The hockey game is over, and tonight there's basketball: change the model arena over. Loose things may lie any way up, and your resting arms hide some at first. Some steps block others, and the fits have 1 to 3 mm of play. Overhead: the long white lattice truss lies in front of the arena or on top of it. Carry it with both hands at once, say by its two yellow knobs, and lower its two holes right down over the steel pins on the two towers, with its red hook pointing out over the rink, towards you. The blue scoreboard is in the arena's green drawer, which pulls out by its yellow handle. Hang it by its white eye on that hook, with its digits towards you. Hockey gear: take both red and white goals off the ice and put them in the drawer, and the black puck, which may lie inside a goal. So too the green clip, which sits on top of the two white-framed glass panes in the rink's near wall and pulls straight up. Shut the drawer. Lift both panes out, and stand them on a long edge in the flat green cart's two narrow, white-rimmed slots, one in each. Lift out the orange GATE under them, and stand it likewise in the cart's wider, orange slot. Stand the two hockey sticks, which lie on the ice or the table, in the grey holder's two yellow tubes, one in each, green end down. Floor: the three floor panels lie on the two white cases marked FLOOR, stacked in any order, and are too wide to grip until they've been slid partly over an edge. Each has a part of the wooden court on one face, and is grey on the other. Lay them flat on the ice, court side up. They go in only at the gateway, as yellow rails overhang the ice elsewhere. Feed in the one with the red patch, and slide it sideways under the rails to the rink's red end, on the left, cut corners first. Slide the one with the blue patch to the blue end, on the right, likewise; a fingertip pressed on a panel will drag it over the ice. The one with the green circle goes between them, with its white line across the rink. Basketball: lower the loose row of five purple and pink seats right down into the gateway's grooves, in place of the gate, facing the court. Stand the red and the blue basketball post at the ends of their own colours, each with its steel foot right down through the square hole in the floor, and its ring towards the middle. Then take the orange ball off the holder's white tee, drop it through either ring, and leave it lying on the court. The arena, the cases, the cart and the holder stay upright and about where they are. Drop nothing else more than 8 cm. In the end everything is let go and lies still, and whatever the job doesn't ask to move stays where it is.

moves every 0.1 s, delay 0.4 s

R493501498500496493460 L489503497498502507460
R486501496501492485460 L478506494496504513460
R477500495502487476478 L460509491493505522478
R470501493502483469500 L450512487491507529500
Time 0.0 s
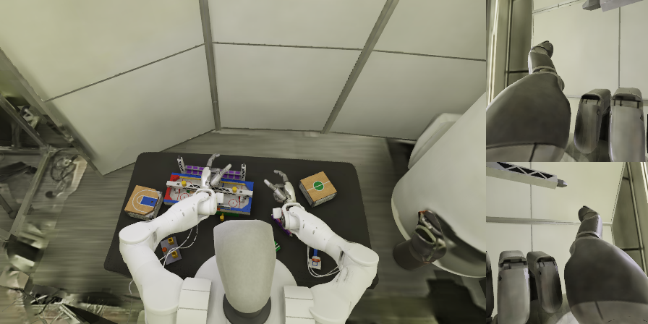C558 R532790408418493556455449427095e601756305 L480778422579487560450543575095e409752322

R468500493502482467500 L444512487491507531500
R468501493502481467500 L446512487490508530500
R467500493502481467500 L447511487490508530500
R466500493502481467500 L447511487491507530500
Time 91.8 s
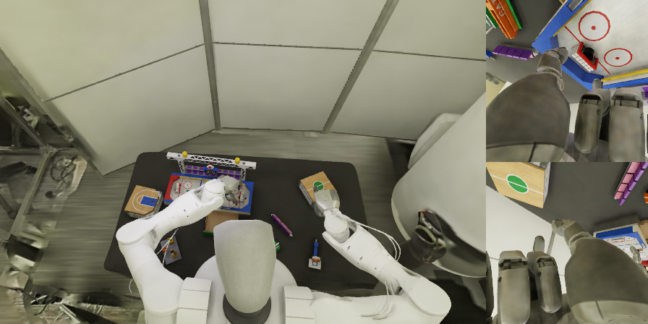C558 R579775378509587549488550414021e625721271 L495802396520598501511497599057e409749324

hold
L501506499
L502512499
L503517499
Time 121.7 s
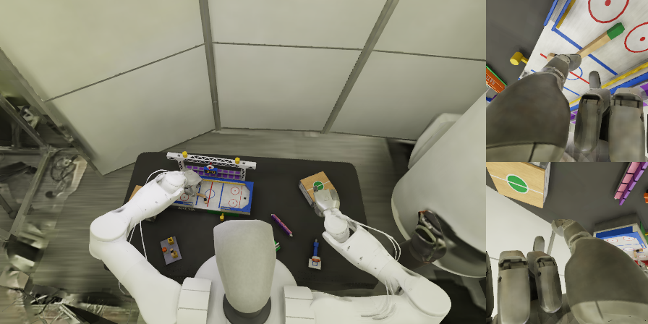C558 R579775378509587549488550414021e625721271 L447805402501600503529497596021e396723319

L501517499
L500519500
L500514500
L500507499
L500502500
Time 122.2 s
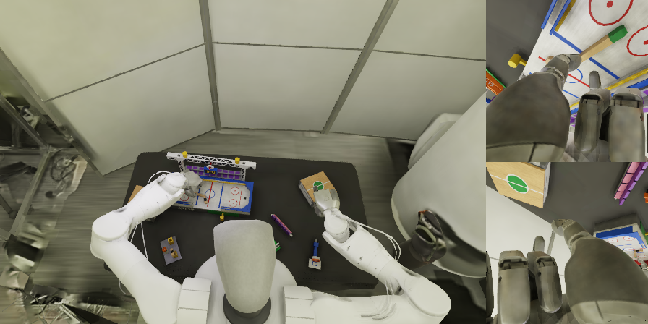C558 R579775378509587549488550414021e625721271 L448808402501600503529497596021e396724320

hold
hold
hold
L500502499500501500492
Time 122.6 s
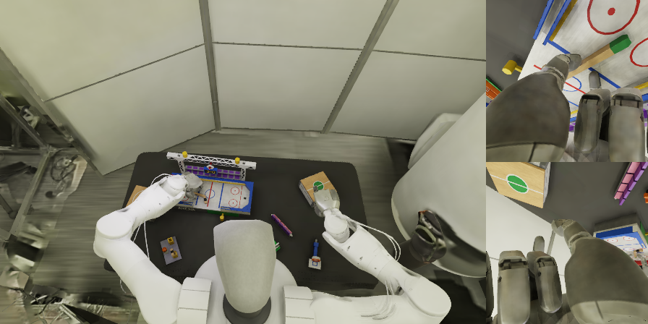C558 R579775378509587549488550414021e625721271 L448813402501600502529497596021e398726321

L500503499500501500492
L500504500
L500502500
hold
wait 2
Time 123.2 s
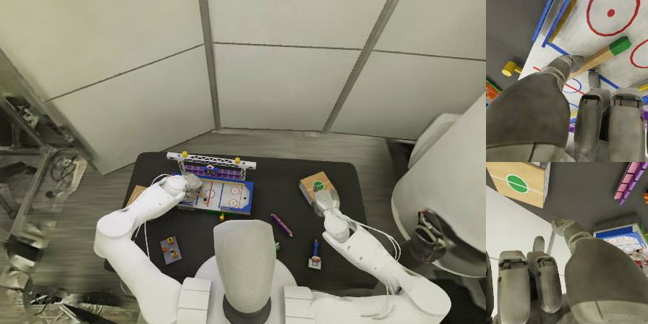C558 R579775378509587549488550414021e625721271 L448813402501600503529497596015e398727321

L500500500500500500486
L500500500500500500486
L500500500500500500495
L500500500500500500495
L500500500500500500495
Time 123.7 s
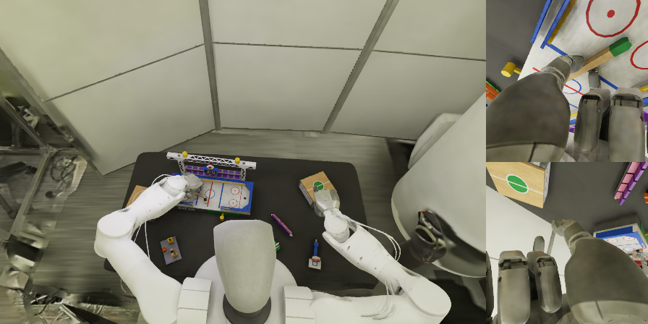C558 R579775378509587549488550414021e625721271 L448814402501600503529497596011e398727321

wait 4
R487499502501498504509 L500493500
R473499504502495509509 L500486500
R455498506503492515505 L502476500499499499495
R442497507504490519500 L505469499499498497495
R437496507505489520500 L527472493497488486495
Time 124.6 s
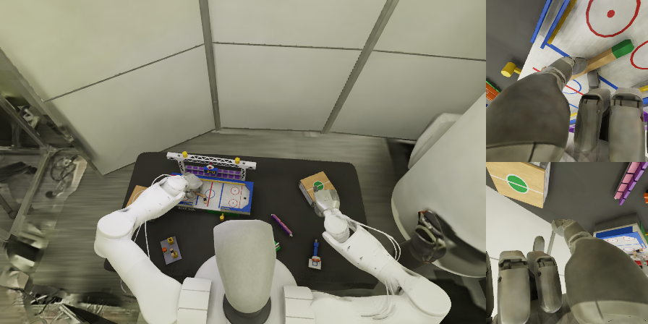C558 R578775379508586550488550414023e625721272 L448813402501600502529497596008e398726321

R437497507504489521500 L546478488494479476495
R437497507504489521500 L552482485493477473495
R437497507505489520500 L552481486493477472495
R438497507504489520500 L552481486493477472495
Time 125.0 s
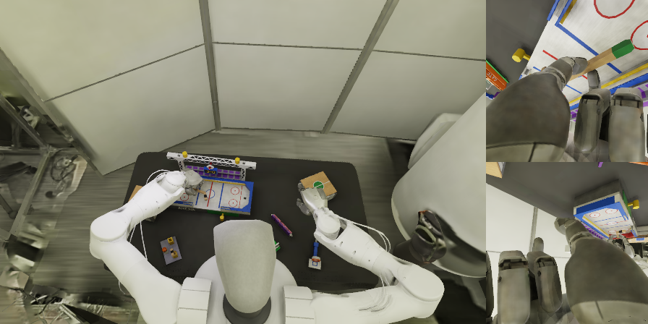C558 R558773381481582553486551415029e623720281 L451803401507600501525497597008e395724319

R438497506504489520500 L552481486493477473495
R454499504503491515500 L551482485493478473495
R469500502502494509500 L551483485494478473495
R486499501501498504500e495514504 L538488489495484481495
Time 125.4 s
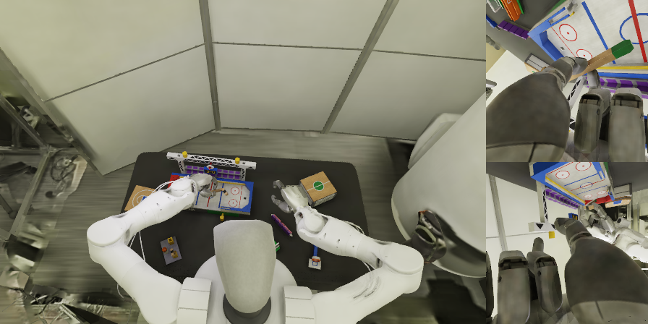C558 R531772384448568552483552416029e617722297 L473794396547588502490503599008e394728316

R496500500e501512497 L525492492496490488495
R501502500 L512495497499495494495
L504499499e502497503
Le501495502
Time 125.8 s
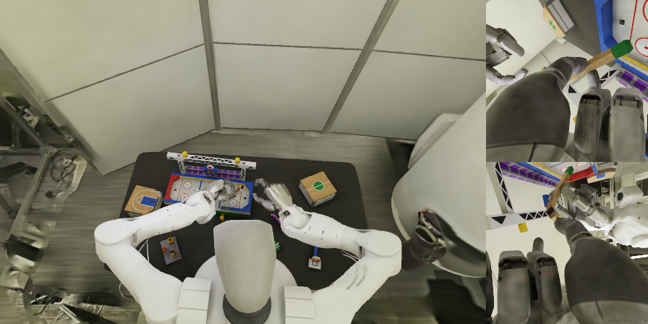C558 R515771385431555548482552416029e609727308 L492787392573567515464519592008e396734318

hold
hold
hold
R495503504
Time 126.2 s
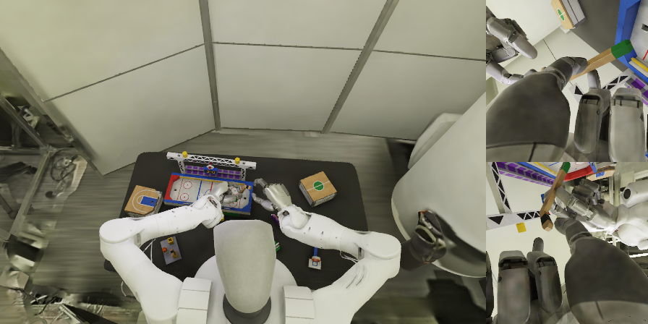C558 R514771385431554548482551416029e610730307 L498785390578559519459526588008e398736320

R491507509500500501500
R486509511
R484511511
R489508507e492516505
R494504503e497515499
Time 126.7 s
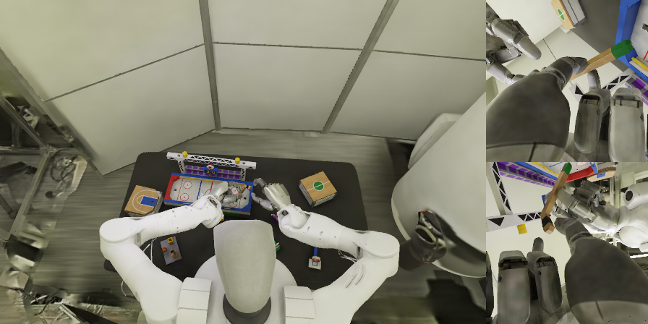C558 R513772386431554548482551416029e608731308 L498785390578559519459526588007e398735320

R498503501
hold
hold
hold
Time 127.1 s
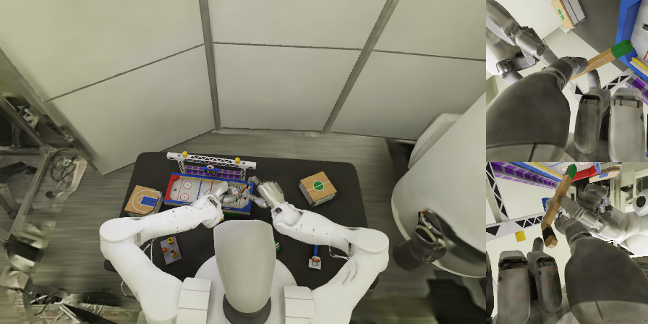C558 R508775390430553548482551416029e604735312 L498785390578559519459526588007e398735320

R500500500500500500470
R500500500500500500470
R500500500500500500493
R500500499500500500493
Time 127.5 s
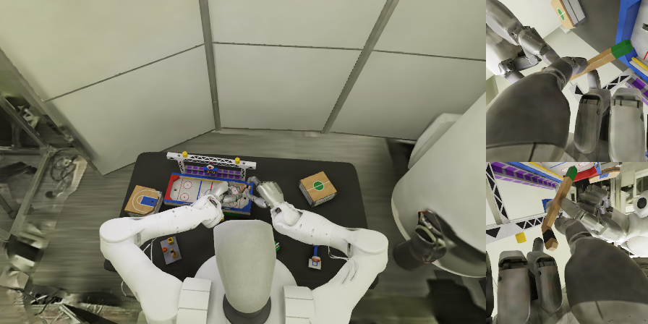C558 R507776390430553548482551416029e604736312 L498785390578559519459526588007e398735320

R500500499500500500493
hold
hold
hold
hold
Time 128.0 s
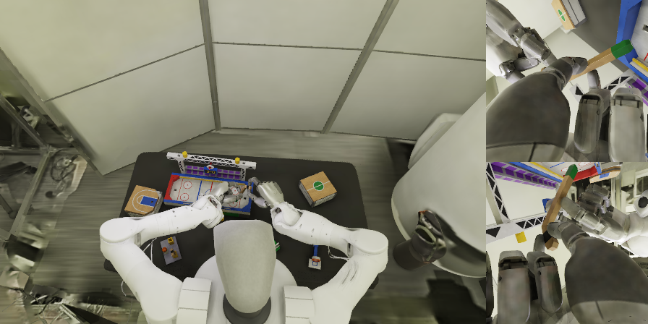C558 R507776390430553548481551416010e604736312 L498785389579559519460526588008e399735320

L499500500500500500518
L499500500500500500518
L499500501500500500512
hold
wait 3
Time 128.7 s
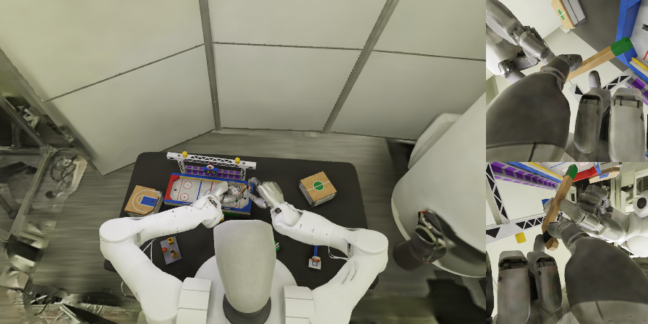C558 R507776390430553548482551416010e604736312 L498785390579559519459526588020e398735320

R496501488502495496493 L494496498
R493503476503489492493 L487491497
R488506463505481485493 L481489494503505500500
R484509452506475480492 L476488493507509500500
R482512454506473478491 L478495493512516500500e483490482
R485505469508475479500 L490508480513527501500e490495488
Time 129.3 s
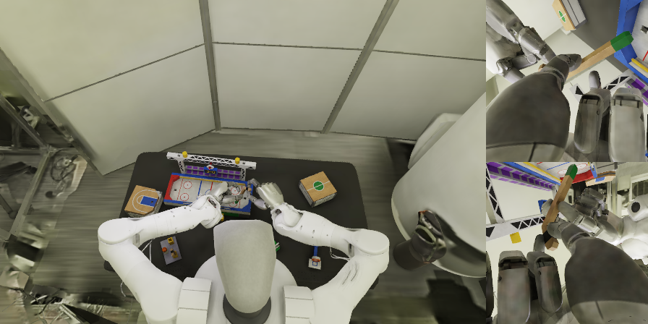C558 R506776387430555546488554417011e605735311 L497784388579559517461527588021e397734318

R483506480507474479500 L492510480514528500500
R500500500500500500500 L500500500500500500500
R500500500500500500500 L500500500500500500500
R498504496501493494500 L500501493504509500500
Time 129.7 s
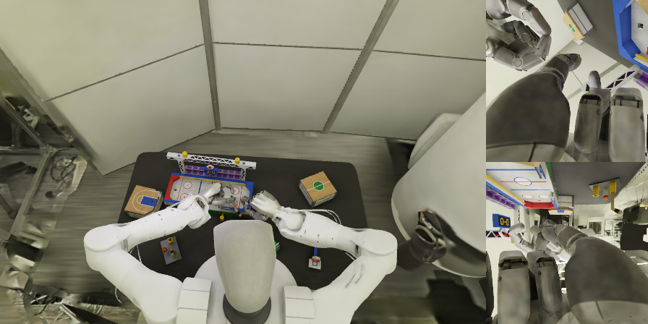C558 R500779369435571527533559426000e607729310 L490782383581558507481514597021e390731312

R497499499501497498500 L498503497501503500500
hold
hold
hold
